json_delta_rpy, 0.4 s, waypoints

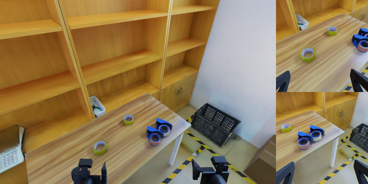R 450 -232 359, 94 4 -34, 3 -100 -3, 89. L 438 254 350, 92 0 -38, -1 -100 -1, 89. Base. Head 0 38. Camera 154 61 976, 79 0 -61, 0 -100 0

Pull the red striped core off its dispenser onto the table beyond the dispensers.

{"right": {"position": {"x": 0.1, "y": 0.0, "z": -0.2}}, "left": {"rotation": {"roll": 0.0, "pitch": 0.1, "yaw": 0.0}}, "base": {"forward": 11.2, "left": -15.9, "turn_left": 1.2}}
